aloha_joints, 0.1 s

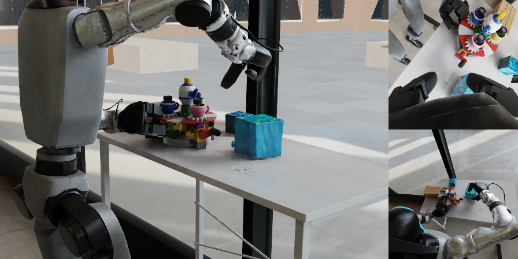R joints -106 -82 131 0 42 -18 -20, 321 -171 198, -5 64 -77, 86 42 29, 42, tips -27 53 126, -27 102 119, -53 38 50. L joints -47 27 -120 36 46 61 70, 309 54 35, 87 -19 -46, -17 -98 9, 0, tips 18 81 117, 19 85 120, 50 39 48. Camera -589 -1060 372, 65 72 -22, 74 -67 1
[-0.826, 0.476, -2.098, 0.633, 0.804, 1.071, 1.228, 0.00, 0.018, 0.081, 0.117, 0.019, 0.085, 0.120, 0.050, 0.039, 0.048, -1.845, -1.436, 2.292, -0.002, 0.737, -0.315, -0.341, 0.44, -0.027, 0.053, 0.126, -0.027, 0.102, 0.119, -0.053, 0.038, 0.050]

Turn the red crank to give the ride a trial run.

[-0.840, 0.468, -2.084, 0.660, 0.797, 1.044, 1.243, 0.00, 0.018, 0.082, 0.117, 0.019, 0.085, 0.120, 0.050, 0.039, 0.048, -1.845, -1.436, 2.292, -0.002, 0.737, -0.315, -0.341, 0.50, -0.027, 0.053, 0.126, -0.027, 0.102, 0.119, -0.053, 0.038, 0.050]
